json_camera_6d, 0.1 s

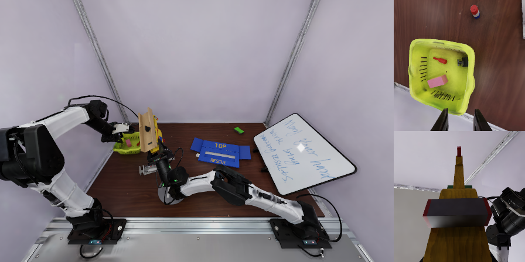R -191 57 616, -38 -90 22, -88 42 20, 44. L -415 43 726, 16 49 86, 17 84 -51, 27. Camera 651, -1 -78 -63
{"right": {"position": [-0.191, 0.057, 0.616], "rotation": [0.273, 0.120, 0.955, -0.884, 0.423, 0.199], "gripper": 0.044}, "left": {"position": [-0.415, 0.043, 0.726], "rotation": [0.972, -0.231, -0.053, 0.171, 0.841, -0.514], "gripper": 0.027}}

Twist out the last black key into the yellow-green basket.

{"right": {"position": [-0.191, 0.057, 0.616], "rotation": [0.273, 0.120, 0.955, -0.884, 0.424, 0.199], "gripper": 0.000}, "left": {"position": [-0.398, 0.045, 0.654], "rotation": [0.965, -0.038, -0.261, -0.085, 0.893, -0.443], "gripper": 0.029}}
